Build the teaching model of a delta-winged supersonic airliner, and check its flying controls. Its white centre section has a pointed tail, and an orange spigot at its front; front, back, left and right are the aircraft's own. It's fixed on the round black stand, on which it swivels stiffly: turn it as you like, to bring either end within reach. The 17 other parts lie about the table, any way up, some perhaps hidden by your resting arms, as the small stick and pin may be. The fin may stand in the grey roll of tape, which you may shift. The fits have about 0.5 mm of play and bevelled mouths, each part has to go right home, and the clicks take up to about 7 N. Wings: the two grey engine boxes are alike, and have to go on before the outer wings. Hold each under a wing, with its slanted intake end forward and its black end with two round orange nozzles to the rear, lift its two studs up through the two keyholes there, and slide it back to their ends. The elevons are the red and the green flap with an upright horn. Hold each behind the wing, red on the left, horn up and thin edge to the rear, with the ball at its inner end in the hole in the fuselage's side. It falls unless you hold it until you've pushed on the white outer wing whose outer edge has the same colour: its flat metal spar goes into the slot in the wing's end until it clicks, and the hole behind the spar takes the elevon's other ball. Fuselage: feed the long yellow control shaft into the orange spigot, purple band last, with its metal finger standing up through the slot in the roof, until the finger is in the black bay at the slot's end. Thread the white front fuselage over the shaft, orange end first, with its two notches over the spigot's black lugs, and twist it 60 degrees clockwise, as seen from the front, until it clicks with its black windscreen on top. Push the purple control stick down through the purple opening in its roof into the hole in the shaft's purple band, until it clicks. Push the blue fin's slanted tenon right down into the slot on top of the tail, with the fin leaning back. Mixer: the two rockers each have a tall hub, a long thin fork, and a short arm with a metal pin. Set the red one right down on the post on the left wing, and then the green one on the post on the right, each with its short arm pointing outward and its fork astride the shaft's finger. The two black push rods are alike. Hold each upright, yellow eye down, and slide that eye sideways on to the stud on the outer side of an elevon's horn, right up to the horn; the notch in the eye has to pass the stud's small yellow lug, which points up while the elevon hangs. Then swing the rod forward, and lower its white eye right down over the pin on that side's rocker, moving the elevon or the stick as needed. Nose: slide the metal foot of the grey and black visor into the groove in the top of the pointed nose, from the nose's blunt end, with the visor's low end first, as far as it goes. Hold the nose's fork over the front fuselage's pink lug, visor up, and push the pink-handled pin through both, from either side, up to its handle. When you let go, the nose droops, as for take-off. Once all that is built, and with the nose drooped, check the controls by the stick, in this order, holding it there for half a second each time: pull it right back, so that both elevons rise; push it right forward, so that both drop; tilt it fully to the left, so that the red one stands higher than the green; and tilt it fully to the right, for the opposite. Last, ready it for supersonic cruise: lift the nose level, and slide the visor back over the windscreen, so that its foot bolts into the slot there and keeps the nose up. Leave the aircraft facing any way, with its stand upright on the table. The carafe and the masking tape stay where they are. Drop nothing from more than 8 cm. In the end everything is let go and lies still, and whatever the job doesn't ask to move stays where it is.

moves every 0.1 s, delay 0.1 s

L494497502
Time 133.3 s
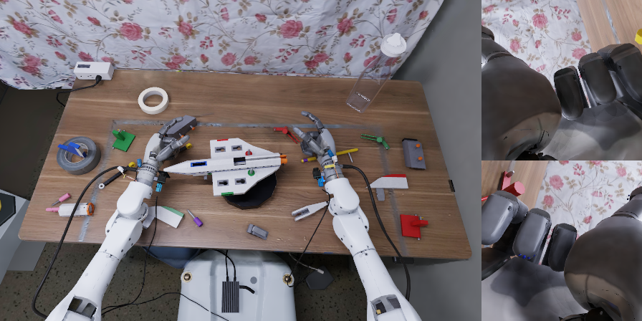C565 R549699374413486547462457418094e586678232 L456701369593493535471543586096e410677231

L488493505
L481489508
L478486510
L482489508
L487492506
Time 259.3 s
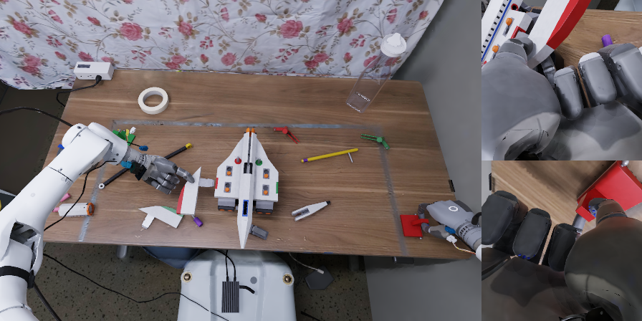C565 R647724302508600502486503401008e623632192 L466700326582501443501600503011e392639263

R500485499e498503493
R500477500e498502491
R500472504
R500471504
R500484501
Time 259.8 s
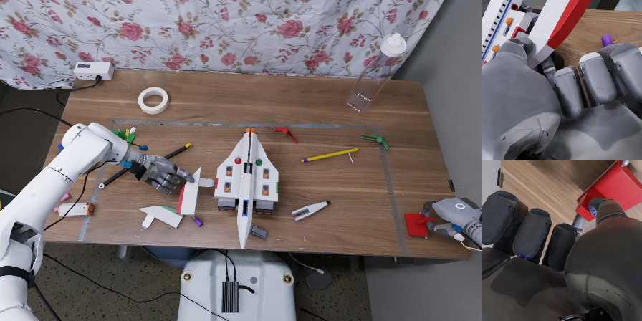C565 R647715301508600501486502401008e623632189 L466700326582501443501600503011e392639263

R500493500
hold
hold
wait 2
R492496501499499502494
R484492502499498503494
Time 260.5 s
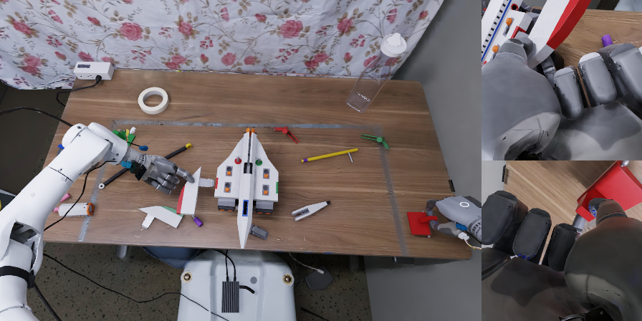C565 R646713301507600501486502401008e623632188 L466700326582501443501600503011e392639263

R471486505499496504494
R460481507499494505494
R448480511499492506494
R440480515500490507494
R435481518501489507494
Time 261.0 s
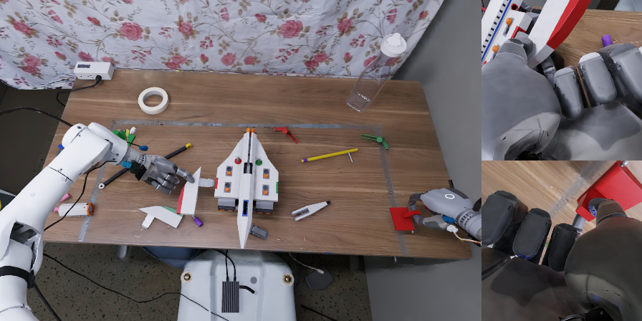C565 R625705306496600500497500400008e623630190 L466700326582501443501600503011e392639263

R434484519501488507494
R432486517500488506494
R432485517501487505494e502502523
R432484515501486505494e502503524
R431482515502486505494
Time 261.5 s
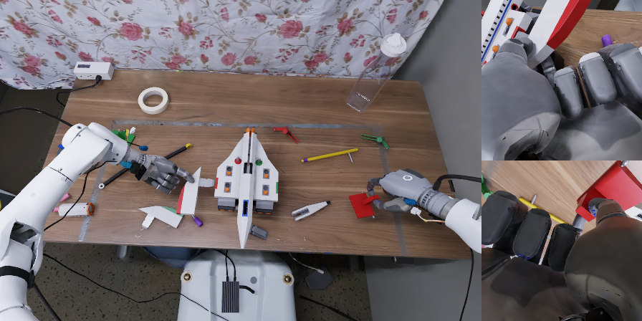C565 R592698314485599499517501401008e625628200 L466700326582501443501600503011e392639263

R432481514502485504494
R432482512502485503494
R442485508502487502494e500486532
R451488505502488501494e499490527
R460489505502490501494
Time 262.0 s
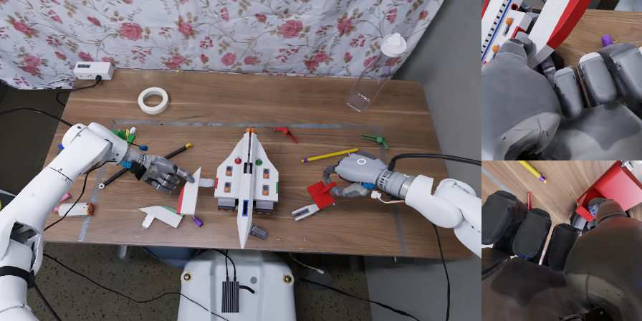C565 R562690319479598497539506408008e626623214 L466700326582501443501600503011e392639263

R465486506503491500494
R464485505503491500494
R460483504504490500494e496530520
R448478504506486500494e489552526
R434473502507482503494
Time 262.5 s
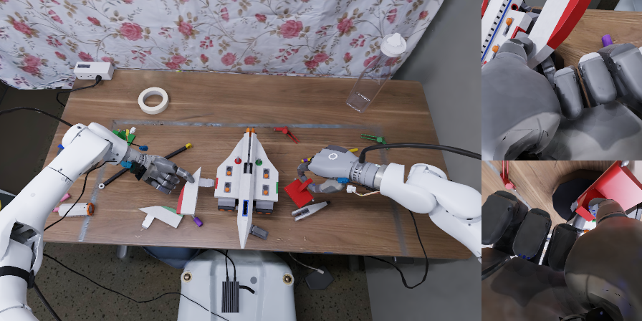C565 R543685319481598497555508417008e623630226 L466700326582501443501600503011e392639263

R428470498508479502494
R429472495509478499494
R429475487510476497494
R429478481511474497494
R434488474512473495494
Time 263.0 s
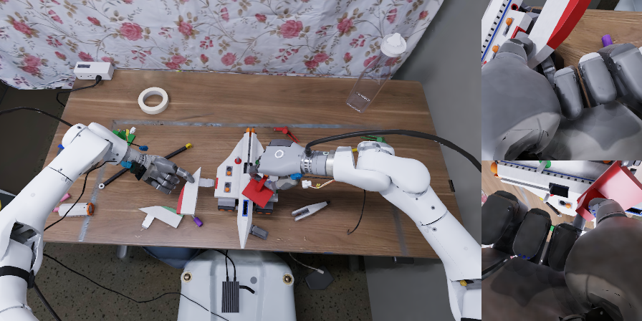C565 R510675315484599504582515445008e611646246 L466700326582501443501600503011e392639263

R440497470512472493494
R454510472512476491494
R465519477512480491494
R480523485509486493494
R488521492506489495494
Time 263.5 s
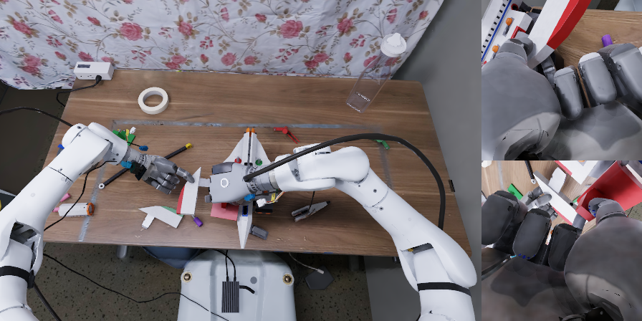C565 R489681303494598520598509483008e597650261 L466700326582501443501600503011e392639263

R496519505503495498494
R498516511
R501514512
R500512509
R500508504
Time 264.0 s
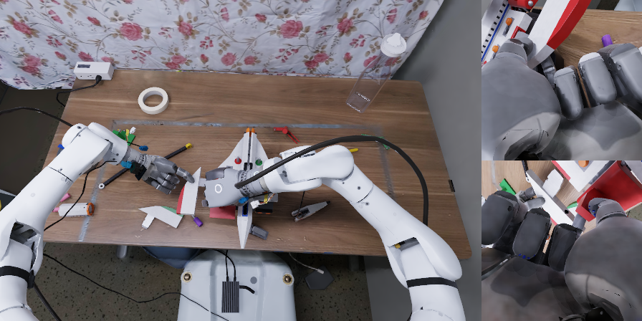C565 R488688308495597523599508487008e594652263 L466700326582501443501600503011e392639263

R500504500
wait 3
R500502499
R501504499
R503503499
R505501500
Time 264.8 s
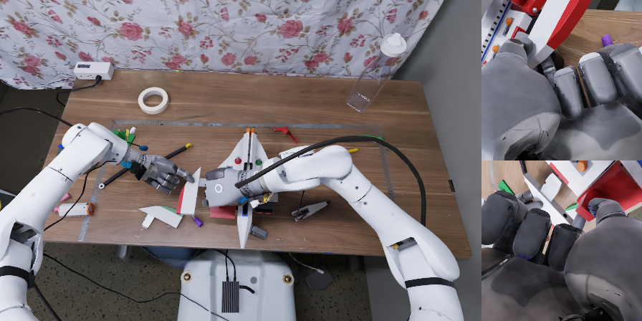C565 R489690307495597522599508487008e593653263 L466700326582501443501600503011e392639263

R505500501
R506500501
R505500500
R503500500
hold
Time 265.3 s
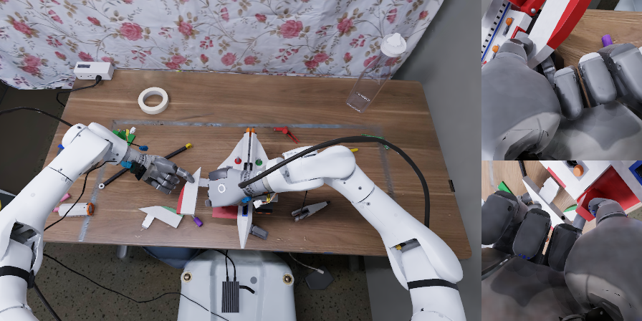C565 R490690308495597522599508487008e594653262 L466700326582501443501600503011e392639263

hold
L499501500501500502491
L498503500502500503491
L500502500
L502501500
L504502499
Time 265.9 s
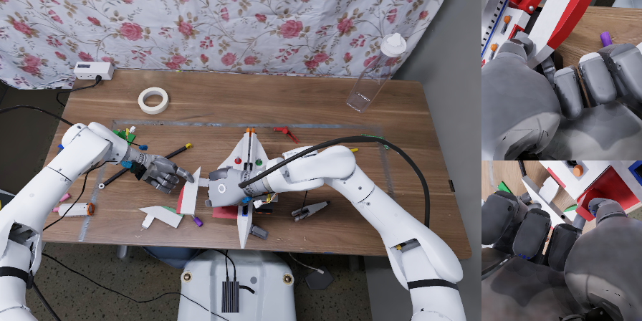C565 R490690308495597522599508487008e594653262 L466700326582504443498600505011e392638262

L505501499
L506501498
L506501498
L507501498e501496503
L508501499e501495504
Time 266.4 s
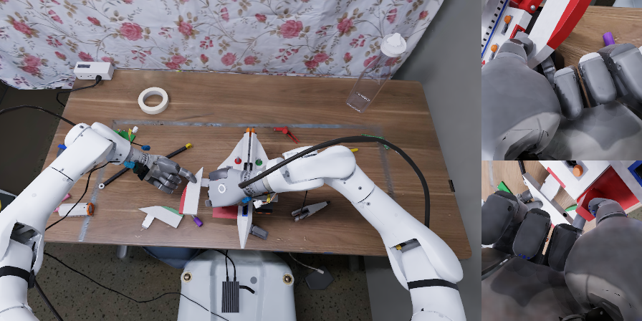C565 R490690308495597522599508487008e594653262 L468701326583504444498600504011e393639263

L505500499
L505500500
L507500499
L508500499
L508500499
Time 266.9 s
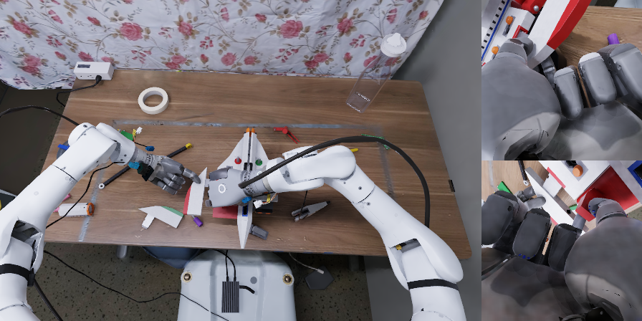C565 R490690308495597522599508487008e594653262 L471701325582504444498600505011e393638264

L508500499
L508500499
L508500499
L508500499e501496504
L507500499e500494504
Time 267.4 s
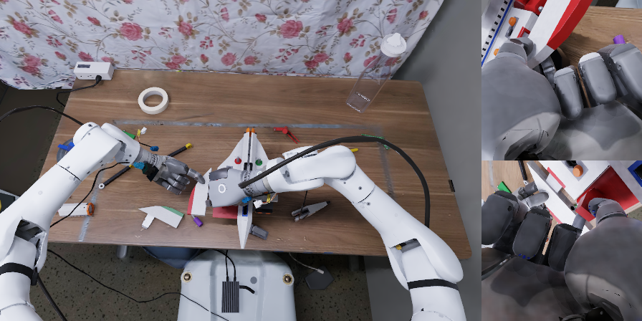C565 R490690308495597522599508487008e594653262 L475701325583504444498600504011e394638264

L505500499
L505500499
L505500499
L506500499
L506500499
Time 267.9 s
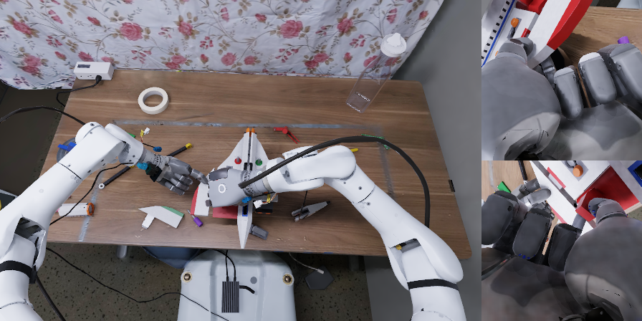C565 R490690308495597522599508487008e594653262 L476701325583504444498600504011e394637265

L507500499
L507500499
L507500499e501495504
L505500499e500494504
L500500500500500500491
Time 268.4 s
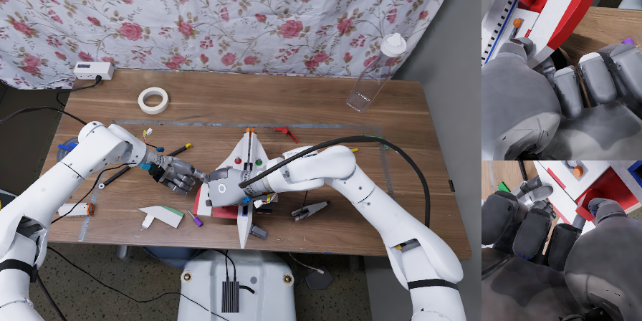C565 R490690308495597522599508487008e594653262 L478701325583504444498600504011e394637266

hold
hold
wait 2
R500500500500500499515
R500500500500500499515
R500500500500499500511
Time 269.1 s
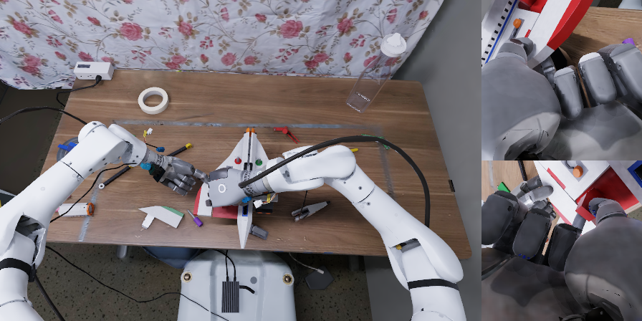C565 R490690308496597522599507487017e594652262 L478701325583504444498600504011e394636266

hold
hold
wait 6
L502500500
L503500500
L503500500
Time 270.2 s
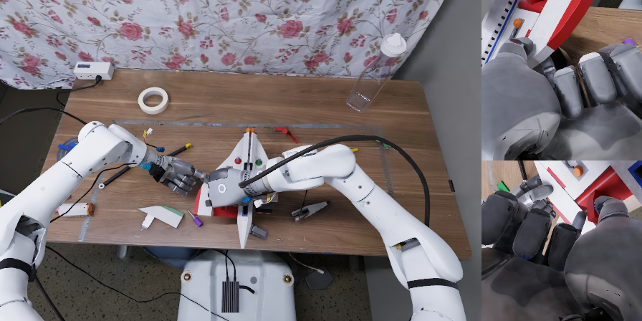C565 R490690308495597522599507488018e594652263 L478701325583504444498600504011e394636266

L503500500
L503500500
L503500500
L503500500
L503500500
L502500500
L502500500
L503500499
L503500499
L503500499
L503500499
L503500499
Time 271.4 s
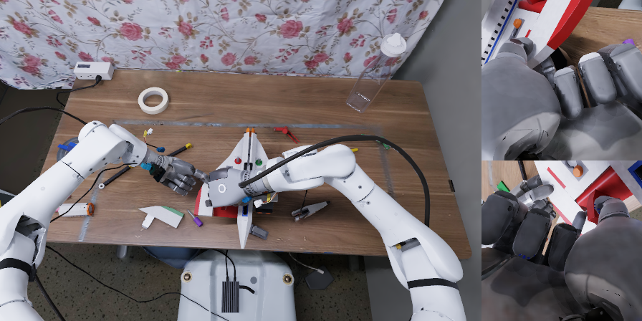C565 R490690308495597522599507488018e594652263 L478701325583504444497600504011e394636266

L503500499
L503500499
L503500499
L503500499
L503500499
L503500499501500500514
L503500499501500500514
L503500499500501499512
hold
L499502500
hold
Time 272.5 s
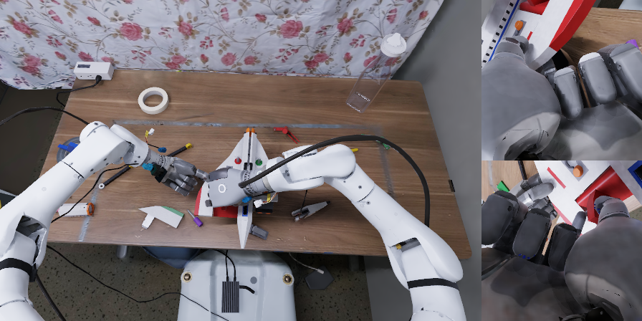C565 R490690308495597522599507488018e594652263 L479701324583504444498600504020e394636266

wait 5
R500491498
R501482496
R504472497500502500500
R506468499499504501500
R516471510493511506500
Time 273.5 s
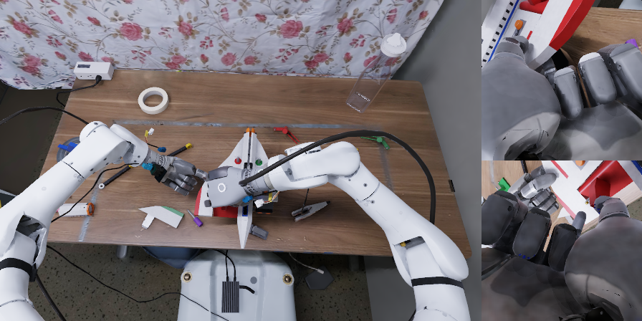C565 R491681305495598520599508486018e598649261 L479701325583504444498600504020e394636266

R526477519487518511500
R536485528483524514500
R539489528481525515500
R542492530481526516500
R542493530481526517500
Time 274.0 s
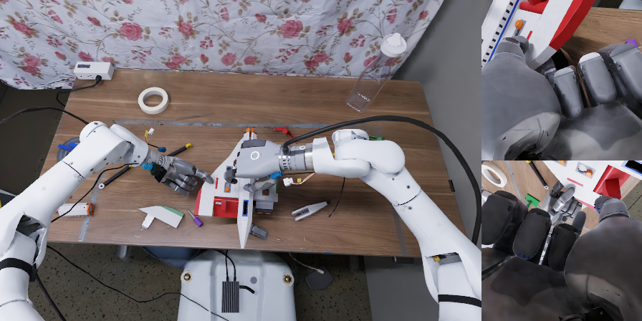C565 R505670316472596498582523448019e609646250 L479701325583504444498600504020e394636266

R544494529481526518500
R544496528482525519500
R545497528483525519500
R545498527483524520500
R546498526484523521500
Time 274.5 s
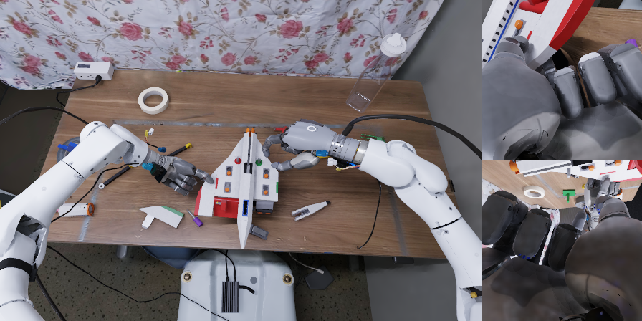C565 R525664330435576491542525413019e617646234 L479701325583504444498600504020e394636266

R546499526484523521500
R547499525484523522500
R546498523485523523500e501510471
R547499522486522523500e498514472
R547497522487522525500
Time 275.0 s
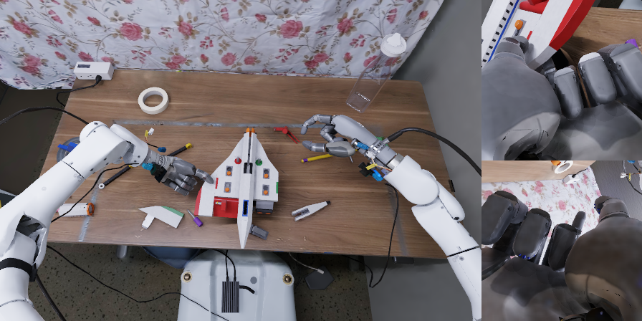C565 R547659343409541507497509400019e619648221 L479701325583504444498600504020e394636266

R548495522488521525500
R547496521489521525500
R543495519491519523500
R538495516492516521500
R531495513494513518500
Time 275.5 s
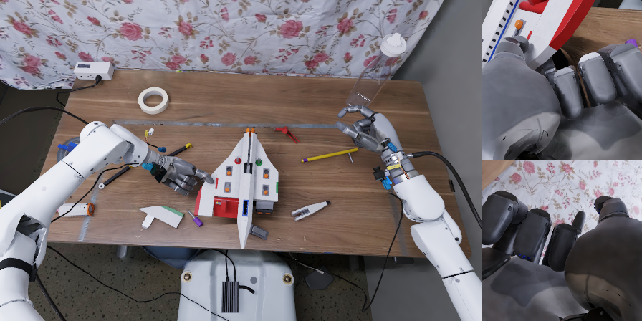C565 R570656354407503536464483408019e616654212 L479701325583504444498600504020e394636266

R526495511495511514500
R518497507496507510500
R513496504498504507500
R506498502499502503500
R503500501
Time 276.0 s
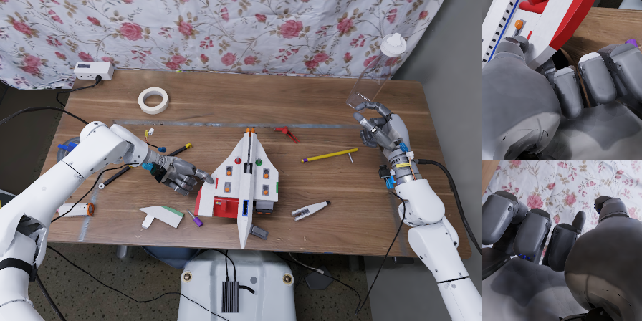C565 R579654357412490547457472414019e615657210 L479701325583504444498600504020e394636266

hold
hold
L494500504
L488500508
L482499512
L481499513
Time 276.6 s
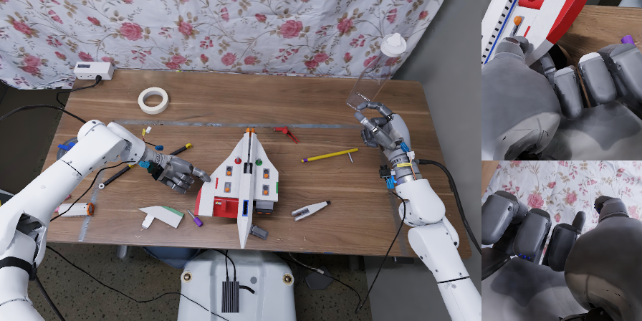C565 R579654357412490547457472414019e614657210 L475701327582504444498600504020e395635267

L484499511
L489499508
L495499504
L499500502
hold
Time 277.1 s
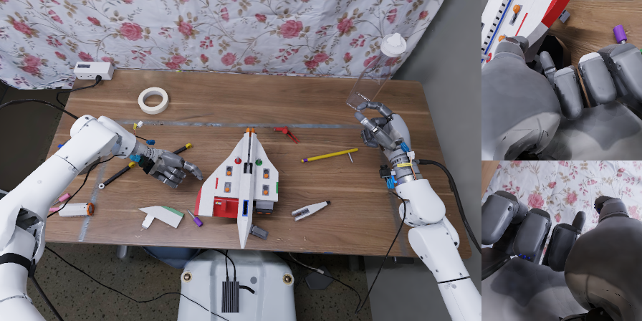C565 R579654357412490547457472414019e615657210 L470700330583504444498600504020e395635268

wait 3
L499505500503501501500e498503497
L496517499510504503500e496512489
L492530497519508505500e492522478
L490536494524511506500e490528470
L489532492525512506500e489527466
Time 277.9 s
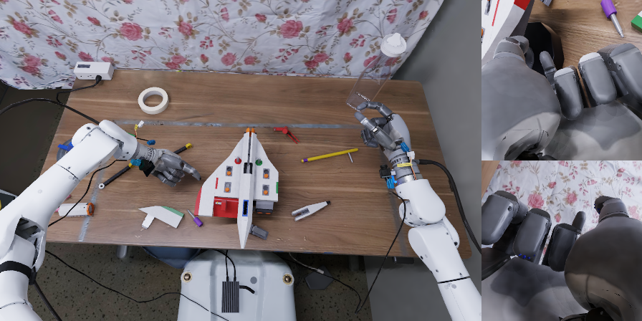C565 R579654357412490547457472414019e615657210 L467710332575525439492595530020e393639263

L491524492521510505500e491522469
L494514493514506503500e493514478
L498506495505502501500e497507489
L500502497
hold
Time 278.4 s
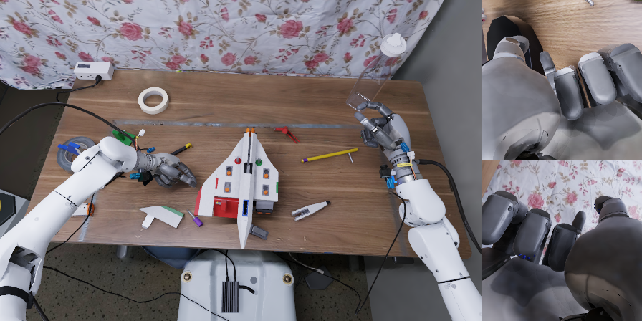C565 R579654357412490547457472414019e615657210 L464716330568542439491586550020e390646253

hold
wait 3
L500501500501501500500e500501499
L499504500504502501500e499503495
L497507500508504502500e499507490
L496511498511505504500e498510485
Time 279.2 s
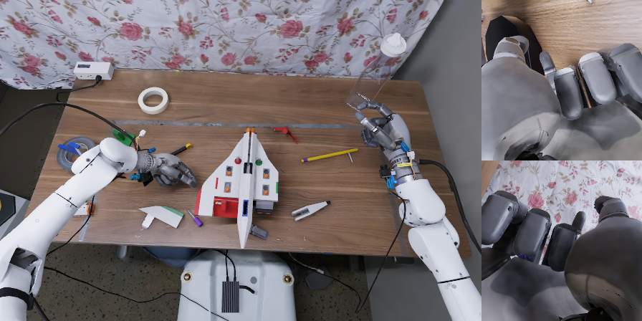C565 R579654357412490547457472414019e615657210 L463718330565547440491583555020e389648251

L495512497514506505500e497512480
L494512496517508507500e496513476
L492511495520510508500e496513471
L491509492521511509500e495513467
L490506489522512510500e495511464
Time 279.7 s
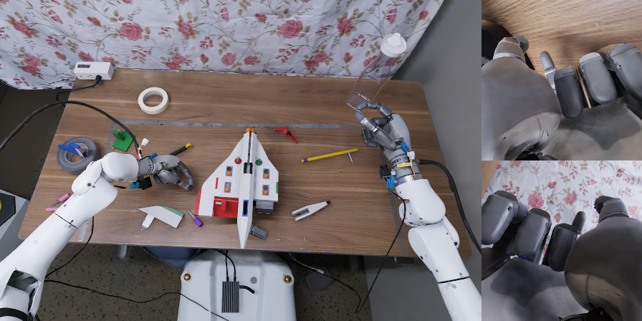C565 R579654357412490547457472414019e615657210 L459722330548573451492559580020e388653239

L489503487522513511500e494509461
L489499484522514512500e494506460
L489497481522515513500e494503459
L489495477521516514500e494499458
L490494474519517515500e494496460
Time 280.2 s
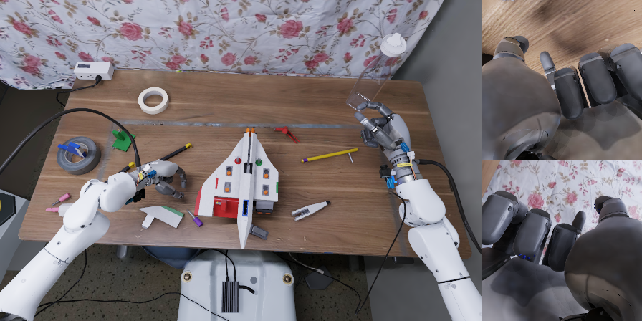C565 R579654357412490547457472414019e615657210 L453721325518596479506521598020e385656222

L491493472517517516500e494493462
L492493471515517515500e494491464
L493494471513516515500e495489467
L492496473511515514500e495489472
L495497475508513512500e496489476
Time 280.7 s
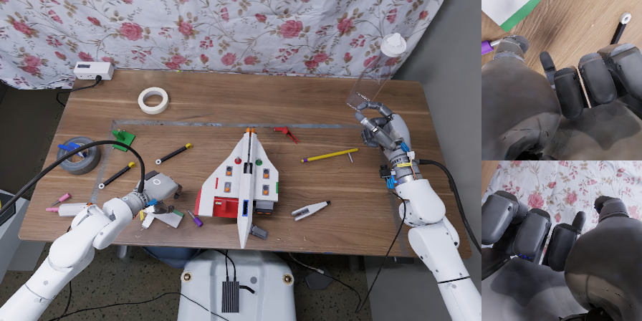C565 R579654357412490547457472414019e615657210 L449717313489599506532498595020e382653206

L495498479506511511500e497490481
L497498484504508508500e498492487
L498499490502505504500e498494492
L499500495501502502500e499497496
hold
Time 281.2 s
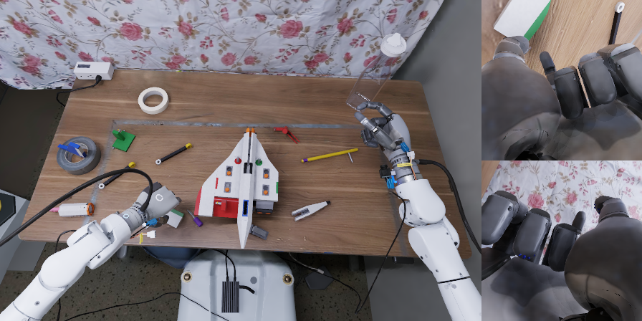C565 R579654357412490547457472414019e615657210 L447716307479597514543496590020e381649200

hold
hold
hold
L499508501500501500540
L498516501500501500540
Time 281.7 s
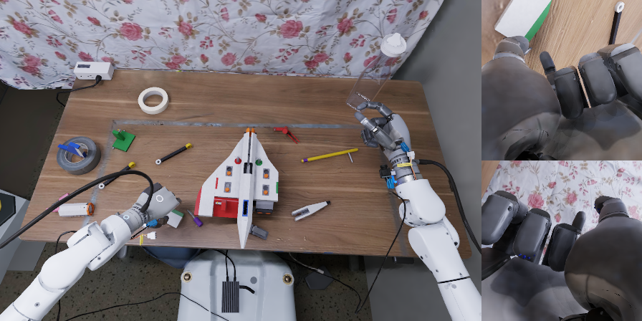C565 R579654357412490547457472414019e615657210 L447717307479596515543496590041e381649200

L498518501500500500527
L499515501500500500510
L500508501500500500505
L499503501
hold
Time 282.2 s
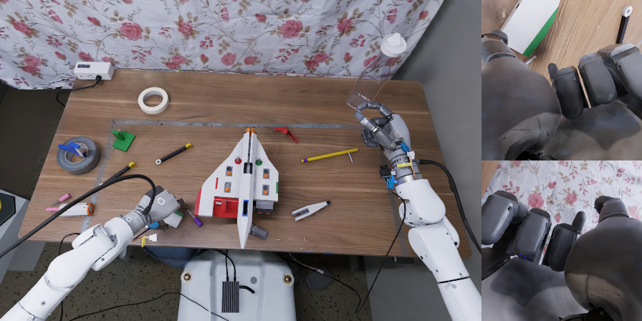C565 R579654357412490547457472414019e615657210 L447722307478596515544496590066e382650200

hold
L497508502
L495515503500500499500
L494522502
L494524503
L496519502
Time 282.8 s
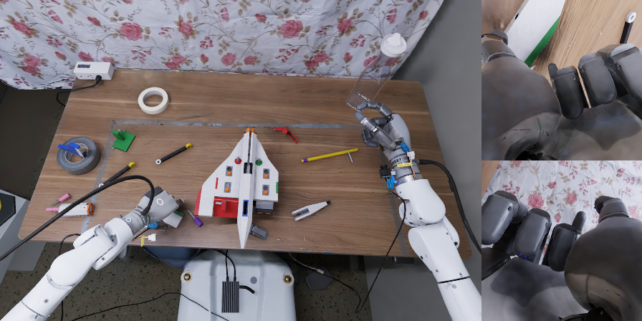C565 R579654357412490547457472414019e615657210 L444729308479596516544495590066e382652201

L497514501
L499507501500501499493
L500503500500500499493
hold
hold
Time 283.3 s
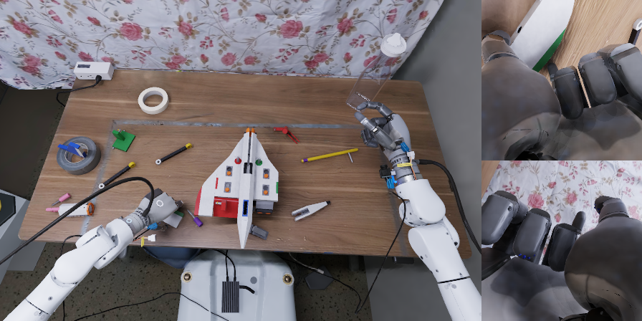C565 R579654357412490547457472414019e615657210 L443733309480597515544495590062e383653202

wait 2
L500502500500500500493
L500503500500500500493
L500502500500500500492
L500500501500500500495
hold
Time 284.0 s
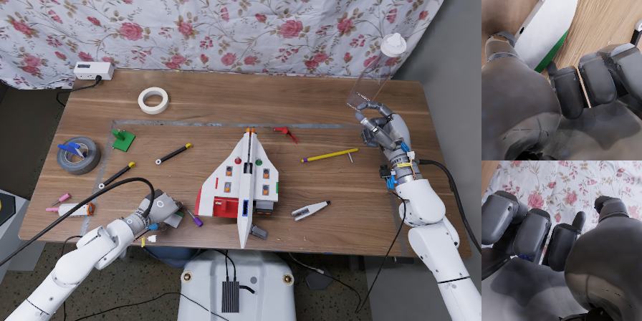C565 R579654357412490547457472414019e615657210 L444734308480597515544495590049e383653201

hold
L500500501500500500460
L499500501500500500460
L500500500500500500460
L500500500500500500460
